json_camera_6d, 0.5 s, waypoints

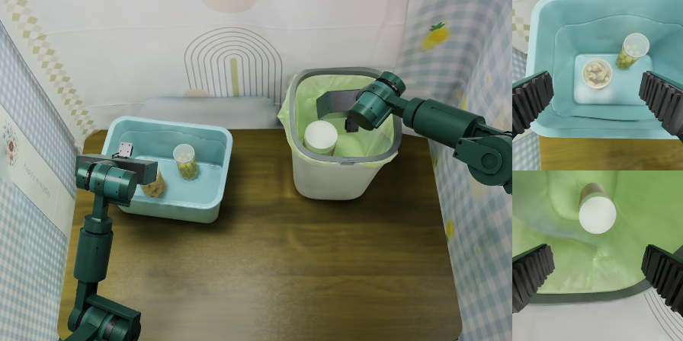R 193 -133 1196, -15 6 99, -98 9 -15, 80. L -289 -13 1220, 5 -8 100, 99 12 -4, 80. Camera 1333, 0 -44 -90
{"right": {"position": [0.193, -0.133, 1.196], "rotation": [0.093, 0.995, -0.044, -0.985, 0.085, -0.152], "gripper": 0.080}, "left": {"position": [-0.289, -0.013, 1.220], "rotation": [0.120, -0.989, -0.084, 0.991, 0.124, -0.043], "gripper": 0.080}}

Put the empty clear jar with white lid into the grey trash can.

{"right": {"position": [0.200, -0.141, 1.142], "rotation": [0.096, 0.993, -0.070, -0.985, 0.085, -0.147], "gripper": 0.080}, "left": {"position": [-0.289, -0.013, 1.220], "rotation": [0.120, -0.989, -0.085, 0.991, 0.124, -0.043], "gripper": 0.079}}
